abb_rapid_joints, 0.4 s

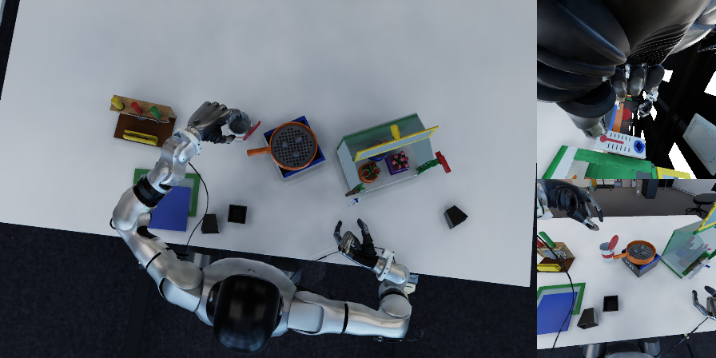R joints -11 -85 81 10 -85 80 -80, 219 -207 62, 95 29 7, 29 -96 3, 37, tips -13 -72 135, -14 -122 132, 0 -81 80, 14 -82 76, 29 -85 72. L joints -51 60 -30 -6 -12 28 -35, 368 102 184, 3 -61 -79, 98 -13 13, 31, tips -7 71 134, -10 114 132, -1 80 80, 14 84 74, 31 84 74. Camera 85 -33 1461, 14 3 -99, 20 -98 0
T_ROB_R: MoveAbsJ [-10.9,-85.4,81.0,9.6,-85.0,79.8,-79.7], vmax, fine, tool0;
T_ROB_R: g_MoveTo 37.2;
T_ROB_R: Set_thumb [-13.4,-71.6,135.1];
T_ROB_R: Set_index [-13.6,-122.1,132.4];
T_ROB_R: Set_middle [-0.1,-80.9,80.2];
T_ROB_R: Set_ring [14.2,-82.1,75.8];
T_ROB_R: Set_little [29.0,-84.7,72.4];
T_ROB_L: MoveAbsJ [-51.1,59.8,-29.8,-5.7,-12.1,27.7,-35.4], vmax, fine, tool0;
T_ROB_L: g_MoveTo 30.7;
T_ROB_L: Set_thumb [-7.1,70.7,134.4];
T_ROB_L: Set_index [-10.1,114.3,132.3];
T_ROB_L: Set_middle [-0.5,80.4,79.5];
T_ROB_L: Set_ring [14.3,83.6,74.1];
T_ROB_L: Set_little [30.7,84.2,74.4];

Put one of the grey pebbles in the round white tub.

T_ROB_R: g_MoveTo 40.4;
T_ROB_R: Set_index [-13.4,-121.4,132.3];
T_ROB_L: MoveAbsJ [-78.2,35.9,-61.0,2.3,8.8,45.9,-44.7], vmax, fine, tool0;
T_ROB_L: g_MoveTo 36.1;
